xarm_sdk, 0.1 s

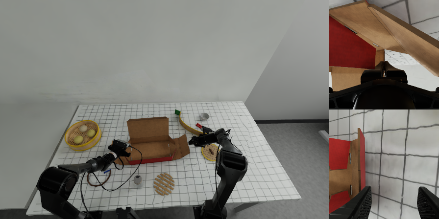R 385 -284 65, 24 55 -80, 5 -83 -55, 49. L 381 154 62, 75 -34 -57, 41 91 -1, 2. Camera -94 -61 910, 68 -4 -73, -4 -100 2
right.set_servo_cartesian([384.5, -283.9, 65.1, -145.2, -13.5, -5.4])
right.set_gripper_position(416)
left.set_servo_cartesian([381.3, 154.5, 62.3, -178.9, 55.2, 156.8])
left.set_gripper_position(21)

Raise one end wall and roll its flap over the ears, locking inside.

right.set_servo_cartesian([383.1, -248.3, 53.8, -138.6, -12.3, -6.0])
right.set_gripper_position(614)
left.set_servo_cartesian([381.3, 154.6, 62.3, -178.9, 55.2, 156.9])
left.set_gripper_position(0)
